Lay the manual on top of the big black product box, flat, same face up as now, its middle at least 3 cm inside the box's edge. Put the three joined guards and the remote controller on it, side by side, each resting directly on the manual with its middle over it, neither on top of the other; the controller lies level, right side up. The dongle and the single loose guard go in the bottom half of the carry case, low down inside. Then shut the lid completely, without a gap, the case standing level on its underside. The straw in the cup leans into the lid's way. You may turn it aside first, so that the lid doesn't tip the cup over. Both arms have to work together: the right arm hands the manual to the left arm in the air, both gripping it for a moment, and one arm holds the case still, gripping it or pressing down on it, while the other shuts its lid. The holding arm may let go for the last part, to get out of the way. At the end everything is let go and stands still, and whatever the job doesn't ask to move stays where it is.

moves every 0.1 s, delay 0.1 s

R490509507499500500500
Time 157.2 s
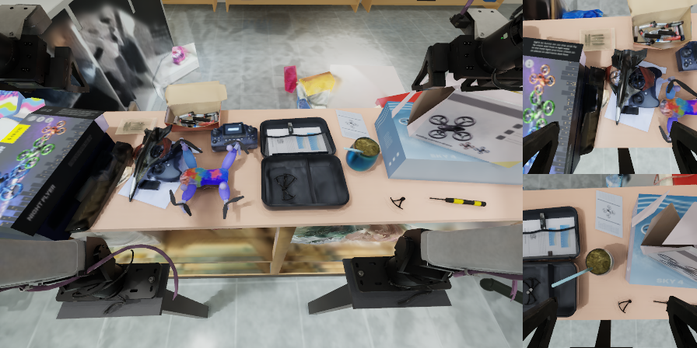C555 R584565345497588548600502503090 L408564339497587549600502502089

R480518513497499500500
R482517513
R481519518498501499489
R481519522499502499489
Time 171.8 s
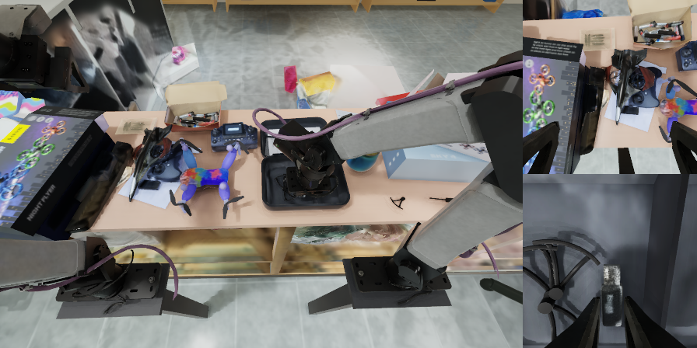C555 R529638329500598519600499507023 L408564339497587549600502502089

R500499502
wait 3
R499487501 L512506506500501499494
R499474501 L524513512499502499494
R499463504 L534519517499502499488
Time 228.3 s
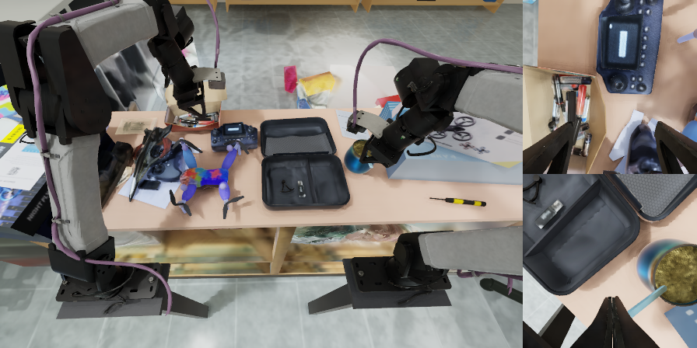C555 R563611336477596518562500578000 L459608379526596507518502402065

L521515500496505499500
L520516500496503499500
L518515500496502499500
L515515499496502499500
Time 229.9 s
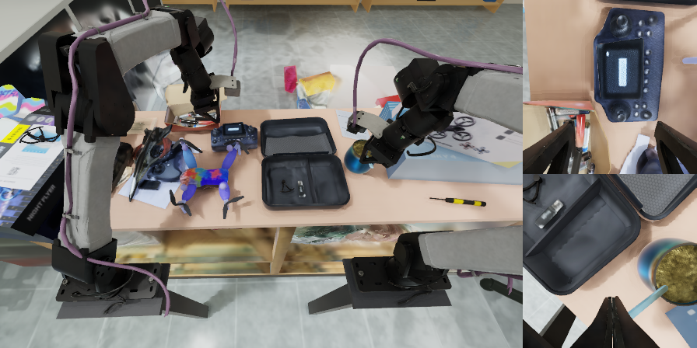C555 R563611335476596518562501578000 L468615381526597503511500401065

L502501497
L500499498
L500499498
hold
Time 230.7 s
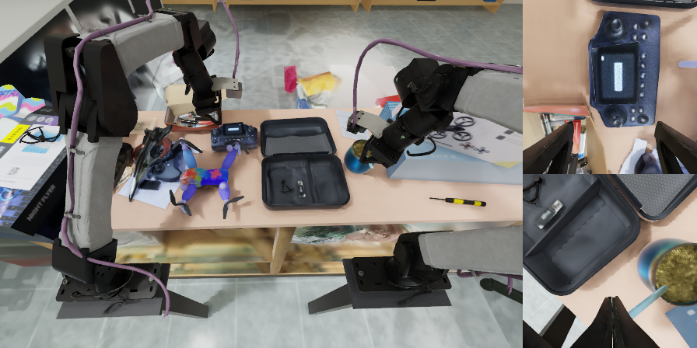C555 R563611336476596518562501578000 L469616381527596501511498401065

hold
L505507500
L511514500
L516522500501499500500
L517528500
L515529500
L510521504
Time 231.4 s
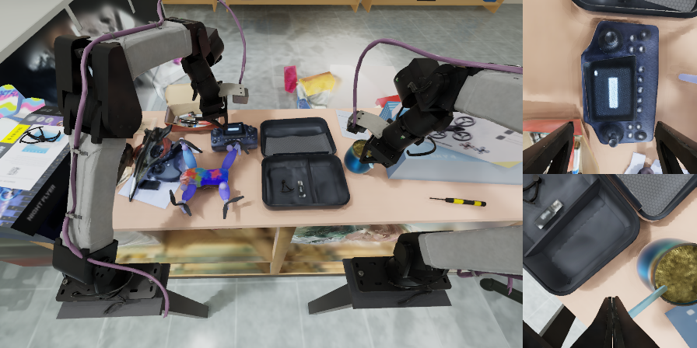C555 R563611336477596518563501578000 L474621379527596501510498401065

L505518505
L501516504
L500517503
L499514502
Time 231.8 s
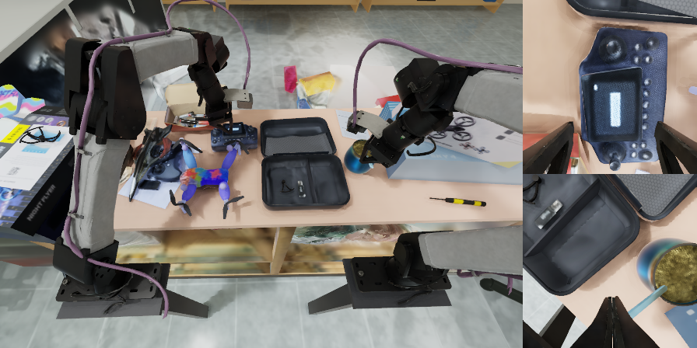C555 R563611336477596518563501578000 L476624380527596502511498401065

L500513502
L499514501
L499516500
L499517500
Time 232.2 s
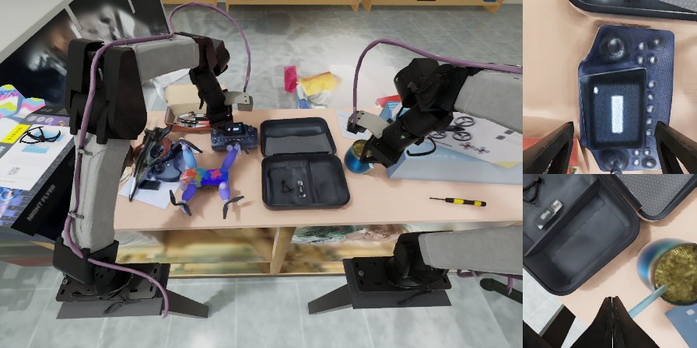C555 R563611336477596518563501578000 L476627380528596502512499401065

L499514501
L499511501
L499508501
L499507500
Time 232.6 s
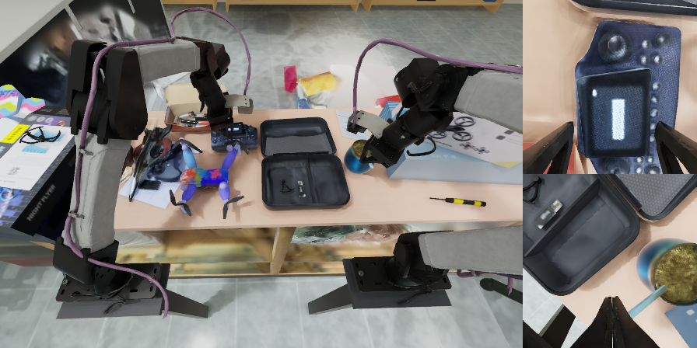C555 R563611336477596518563501578000 L476629380528596502512499401065

L499507500
L498506500
L499505500
L499503500500500501476
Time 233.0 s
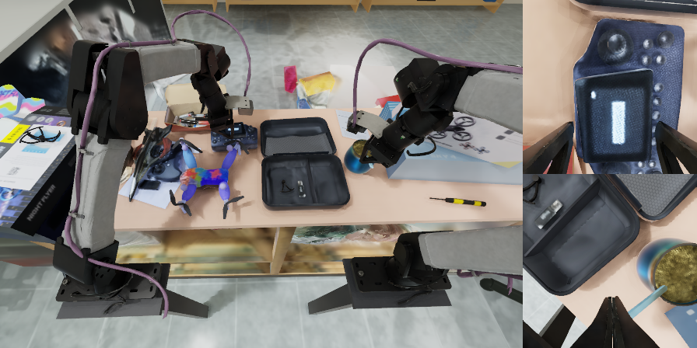C555 R563611336477596518563501578000 L476630380528596502512499401065

L499501500500500501476
L499500501500500501487
L499500501500500501487
L499500501500500500487
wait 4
R495493502500500500514 L500489499
R490486503500500500506 L502477497
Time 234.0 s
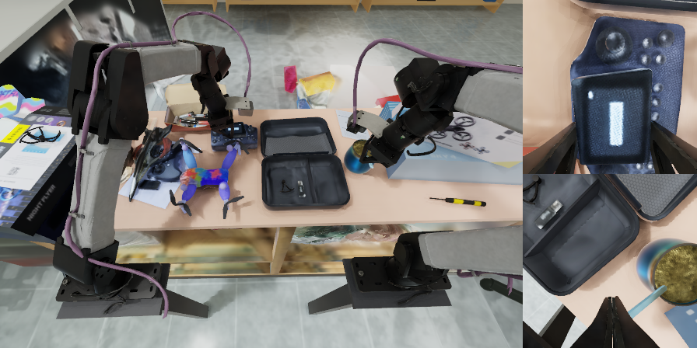C555 R563611336477596518563501578001 L476631380527596502512498401055

R485481508500497499505 L502462497501499500490
R480481509499494497500 L504449497
R479484509498492496500 L504443497502498498490
R479487513498490493505 L501439495504492497490
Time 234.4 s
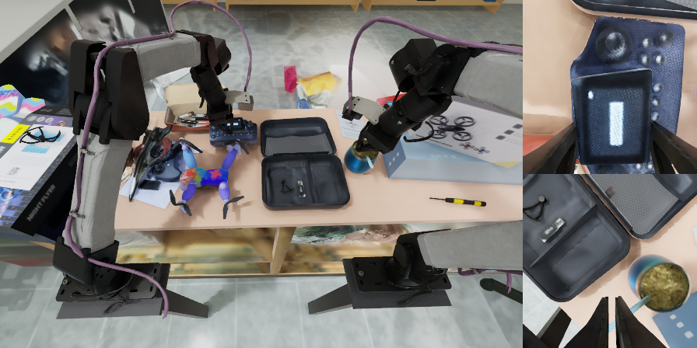C555 R558604341477595521559497580005 L476624381525597502512499401055

R479489517498488492505 L496438493505486496490
R482492516499488492500 L494440492506485496490
R485499521499486491505 L488436490507482496490
R487504525500484490505 L482438488505479496490
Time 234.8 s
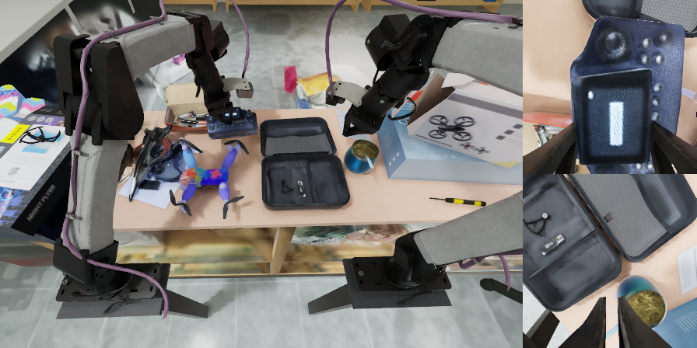C555 R551599349480596520550492586010 L475614380525597506522500403055

R489507524500485490500 L482449487503481496490
R489509526501484490505 L478452487502479497490
R488509529502483490505 L473454485502478498490
R489507527502484491500 L474457486502480498490
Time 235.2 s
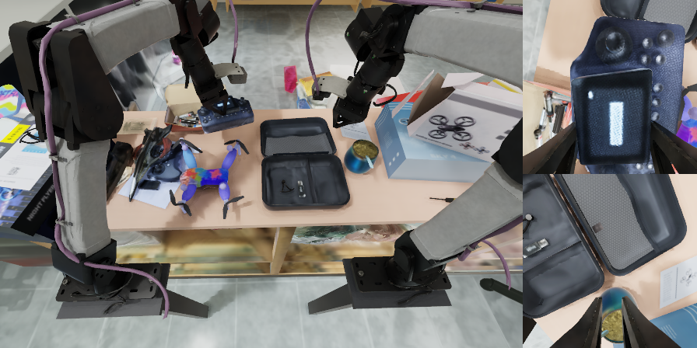C555 R548600357485597518539489591015 L472605377524597511537502407055

R488509529501483491500 L472455484503479498490
R487510531501482490500 L470455483503477497490
R488509528501483491500 L473460483503480497490
R487511527501482490508 L470463482503479497490
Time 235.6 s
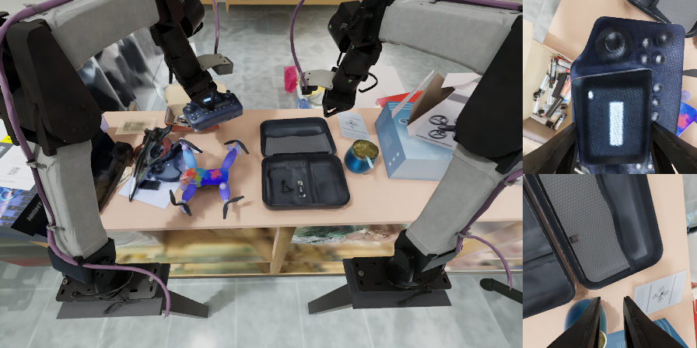C555 R544602369490597520525483595018 L464598373520597514554501416055

R488512527500482490508 L468465481503478498490
R489510524500483491505 L471470482502480498490
R489515526500483490505 L467470481503479498490
R490520524499482489500 L464472479503477498490
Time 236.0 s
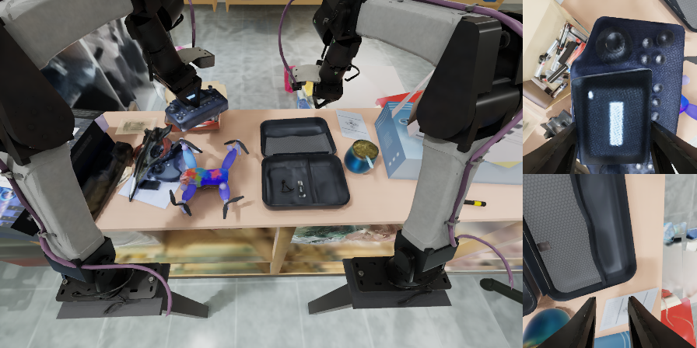C555 R539604382494597523508477597026 L454592368515598516572500430055

R491518520499485490500 L469475480503481498490
R493523518498489493500 L467474480504479499490
R495525515496493495500 L466476479504478499490
R496521513497495497500 L470479480504481499490
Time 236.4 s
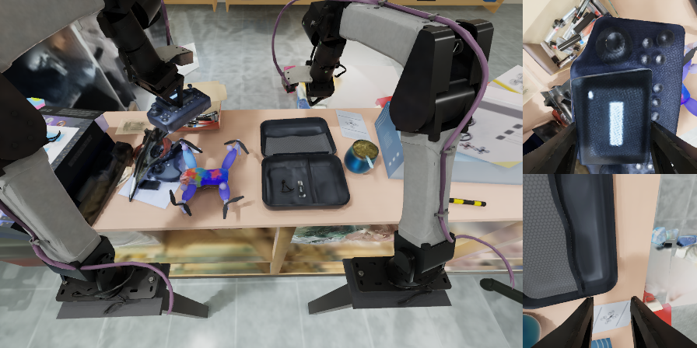C555 R537609391497597525495475597030 L444589363511598516584499446055

R497526513497496497506 L467478480504480499490
R500530513496497497507 L465478479504478499490
R499525512497497498500 L471480480504481499490
R500519506497498498500 L468480478504480499490
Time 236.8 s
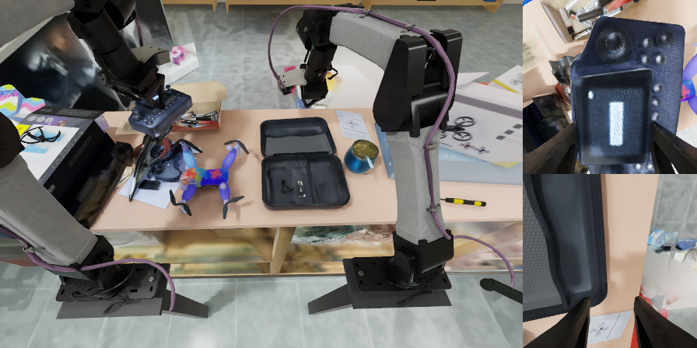C555 R535615397498597524492476597036 L434587358507598517593500464055

R502512499497498498500 L466481477503479500490
R502506498 L471483479503482499490
R502505498 L470483478504479500490
R502506498 L470484477504477500490
